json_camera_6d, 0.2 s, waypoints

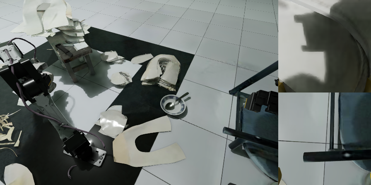R 429 61 469, 20 25 95, 91 31 -27, 93. L -552 -51 796, 5 51 86, 99 8 -10, 71. Camera 701, -1 -64 -77
{"right": {"position": [0.429, 0.061, 0.469], "rotation": [0.360, -0.918, 0.164, 0.912, 0.309, -0.271], "gripper": 0.093}, "left": {"position": [-0.552, -0.051, 0.796], "rotation": [0.116, -0.856, 0.503, 0.992, 0.075, -0.100], "gripper": 0.071}}

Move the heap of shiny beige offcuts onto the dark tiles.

{"right": {"position": [0.429, 0.061, 0.469], "rotation": [0.360, -0.918, 0.164, 0.912, 0.309, -0.271], "gripper": 0.093}, "left": {"position": [-0.540, -0.044, 0.786], "rotation": [0.116, -0.859, 0.499, 0.992, 0.078, -0.097], "gripper": 0.065}}
